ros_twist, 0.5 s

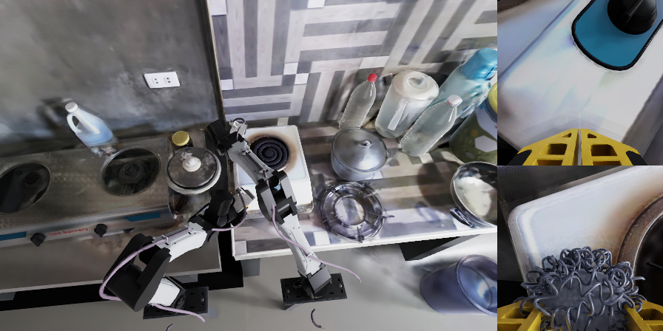R 550 -25 107, 60 -26 -76, -38 -93 3, 39. L 300 -20 81, 55 -55 -62, -78 -60 -16, 0. Camera -93 -29 978, 53 -2 -85, -9 -100 -3

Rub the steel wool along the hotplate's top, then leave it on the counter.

right_twist: {linear: {x: 0.000, y: -0.001, z: -0.002}, angular: {x: 0.00, y: 0.00, z: 0.00}}
right_gripper: {position: 0.030}
left_twist: {linear: {x: 0.000, y: 0.000, z: 0.000}, angular: {x: 0.00, y: 0.00, z: 0.00}}
left_gripper: {position: 0.000}
